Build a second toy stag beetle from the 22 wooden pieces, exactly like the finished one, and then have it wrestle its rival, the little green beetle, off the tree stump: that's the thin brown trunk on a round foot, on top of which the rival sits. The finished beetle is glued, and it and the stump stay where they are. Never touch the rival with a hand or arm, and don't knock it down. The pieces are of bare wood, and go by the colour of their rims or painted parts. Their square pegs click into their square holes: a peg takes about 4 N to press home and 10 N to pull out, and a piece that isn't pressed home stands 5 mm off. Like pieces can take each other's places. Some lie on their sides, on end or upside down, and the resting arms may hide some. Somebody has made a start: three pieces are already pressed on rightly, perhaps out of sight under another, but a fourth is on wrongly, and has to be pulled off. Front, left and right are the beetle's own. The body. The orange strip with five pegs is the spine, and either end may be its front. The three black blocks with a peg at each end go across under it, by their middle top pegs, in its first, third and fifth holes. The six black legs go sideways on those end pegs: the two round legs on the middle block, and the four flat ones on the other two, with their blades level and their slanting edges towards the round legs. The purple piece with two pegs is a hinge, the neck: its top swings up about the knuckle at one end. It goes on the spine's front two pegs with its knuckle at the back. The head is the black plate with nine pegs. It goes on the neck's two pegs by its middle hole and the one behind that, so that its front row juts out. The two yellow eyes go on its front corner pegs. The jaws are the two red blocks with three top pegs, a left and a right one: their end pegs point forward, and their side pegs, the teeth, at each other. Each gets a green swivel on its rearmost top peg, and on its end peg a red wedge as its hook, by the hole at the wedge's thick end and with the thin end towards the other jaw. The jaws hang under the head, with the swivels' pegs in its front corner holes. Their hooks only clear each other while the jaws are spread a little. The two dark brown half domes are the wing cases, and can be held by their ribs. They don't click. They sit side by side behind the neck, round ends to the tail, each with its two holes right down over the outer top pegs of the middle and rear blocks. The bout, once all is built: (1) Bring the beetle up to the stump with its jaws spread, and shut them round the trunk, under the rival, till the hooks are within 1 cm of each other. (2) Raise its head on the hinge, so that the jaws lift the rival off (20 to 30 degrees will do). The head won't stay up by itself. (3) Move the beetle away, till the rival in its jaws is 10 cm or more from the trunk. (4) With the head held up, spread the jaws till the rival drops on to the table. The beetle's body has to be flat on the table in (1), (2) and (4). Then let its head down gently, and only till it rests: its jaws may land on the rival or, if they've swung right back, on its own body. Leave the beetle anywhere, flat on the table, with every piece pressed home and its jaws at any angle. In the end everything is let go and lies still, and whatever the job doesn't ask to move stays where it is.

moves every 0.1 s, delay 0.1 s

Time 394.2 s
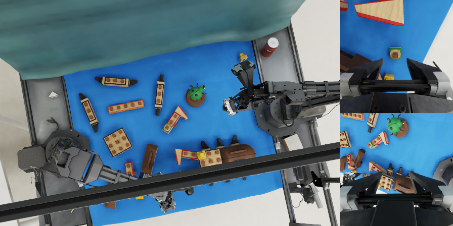C578 R552784314465594498586533539066 L487840236499600500539500408055

R499509500500500496500 L500511501
R499509500500499496500 L500511500
R499508500500499496500 L499513500
R499509500501499496500 L498512501
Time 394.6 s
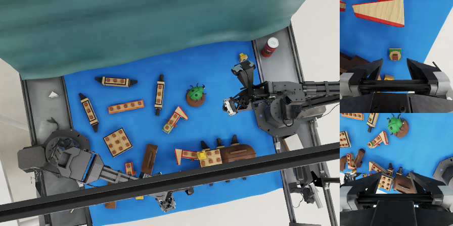C578 R552784314465594498586533540066 L488842236500600499539500408055

R498509500501500496500 L498513500
R499509500500500496500 L499513501
R499509500500500496500 L499511500
R499510500500500496500 L498512500
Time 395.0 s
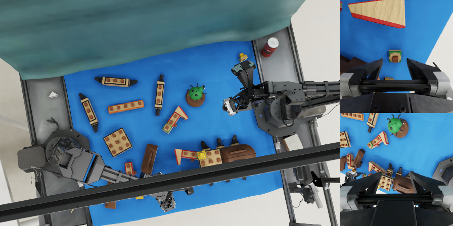C578 R552784314465594498586533540066 L488844236500600499539500408055

R498508500500500496500 L499514500
R499509500500500496500 L498512501
R499509499500500496500 L498511500
R499509499500500496500 L498510500
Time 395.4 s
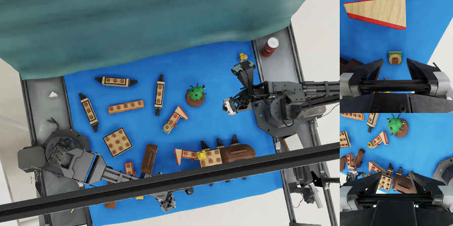C578 R552784314465594498586533540066 L488846236500600499539500408055

R498509499500500496500 L498509501
R499508500500500496500 L498507500
R499509500500500496500 L499506501
R499509500500500496500 L499507500
R499509500500500496500 L499506500
R499509499500500496500 L498507500
R499509499500500496500 L499506500
R499509499500499496500 L498506500
R499509500500500496500 L498506499
R499509500500500496500 L499506500
R499510500500500496500 L498506500
R499509499500500496500 L498507500
R499509499500500496500 L498506499
R499509500500500496500 L499506500
R499508500500500496500 L498506500
R499509500500500496500 L499506501
R499509499500500496500 L499506500
R499509499500500496500 L498506500
R499509500500500496500 L499505499
R499509500500500496500 L498507500
R499509500500500496500 L499506500
R499509499500499496500 L498507501
R499508500500500496500 L498507501
R499510500500500496500 L498506500
R499509500500500496500 L498505499
R499509500500500496500 L498507501
R499509499500500496500 L498508501501501502500
R499508499500499496500 L499508501
R499509500500500496500 L499509502
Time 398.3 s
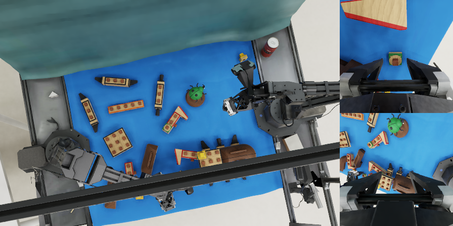C578 R552784314465594498586533540066 L487847237499600500539500408055

R499508500500500496500 L498509502501501502500
R499510499500500496500 L499508503
R499509500500500496500 L499507502
R499509500500499496500 L499507502
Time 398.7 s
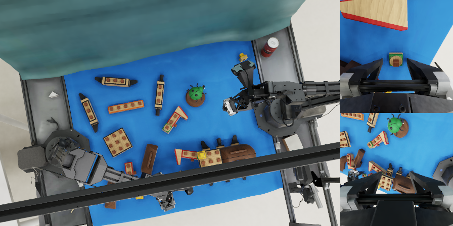C578 R552784314465594498586533540066 L487848237498600500538501407055

R499508500500500496500 L499506501
R499508500500500496500 L499507502
R498509500501499496500 L499505501
R498509500500500496500 L500503501
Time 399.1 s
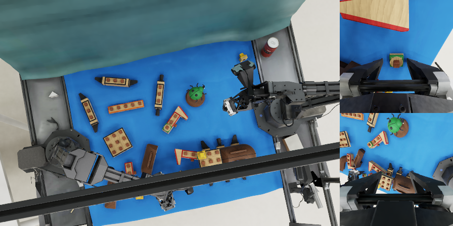C578 R552784314465594498586533540066 L487848237498600500538501407055

R499509500500500496500 L499504501
R498508500500500496500 L500503501
R498509500500500496500 L500503501
R499509499500500496500 L500503501
R499509500500500496500 L499503501
R499509500500500496500 L500503501
R498509500500500496500 L500503501
R499508500500500496500 L499504501
R499509500500500496500 L499503501
R499509499500500496500 L500503500
R498509500500500496500 L499503501
R499509500500500496500 L500503499
R498508500500499496500 L500503501
R498509499500500496500 L500503500
R499509500500500496500 L500502501
R499509500501499496500 L500502500
R499509500500500496500 L499504501
R498509500500500496500
R499509499500500496500 L499503500
R499508500501500496500 L499503501500501501460
R498508500500500496500 L500503501501501501460
R499508499500500496500 L500503502501500501460
R498509499500500496500 L499504501500500501470
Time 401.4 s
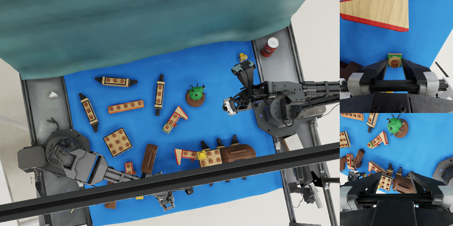C578 R552784314465594498586532540066 L487849237498600500537501407031

R499509499500500496500 L501503501501500500470
R499509499500499496500 L500502500501500500470
R499509500500500496500 L500502501
R499508499500500496500 L499503500
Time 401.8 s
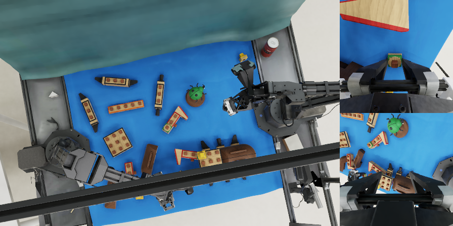C578 R552784314465594498586532539066 L487849237498600501537501407031

R498508499500500496500 L499503499
R499508500500499496500 L499503500
R498509500500499496500 L500502499
R499509500500500496500 L500503500
R499508500501500496500 L499502500
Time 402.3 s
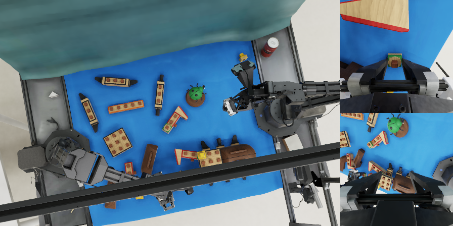C578 R552784314465594498586532540066 L487849237498600501537501407031

R498509500501500496500 L500503499
R499508499500500496500 L499504499
R499508499500500496500 L499502499
R499509499500499496500 L499502500
R498509499500500496500 L500503500
R499509499500500496500 L499503499
R498508499500500497500 L499503499
R498509499500499496500 L499503500
R499509499500499496500 L500503500
R499510499500500496500 L500502500
R499509500500500496500 L500502499
R499509499500499496500 L499503499
R499509499500499496500 L500503499
R499509499500500496500 L499503500
R499509499500499496500 L499503500
R499509500501499496500 L500502500
R499509500500500496500 L499502499
R499508499500500496500 L500503500
R499509500500499496500 L499490499
R499509499500499496500 L500478500
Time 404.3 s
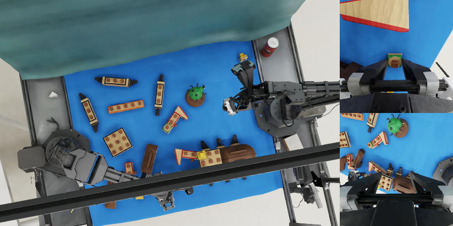C578 R552784314465594498586533539066 L487849237498600501537502407031

R499508499500500496500 L498463502499496500490
R499509500500500496500 L498449503498492497490
R499509500501499496500 L489446515496479495490
R499509499500500496500 L478452527495468495490
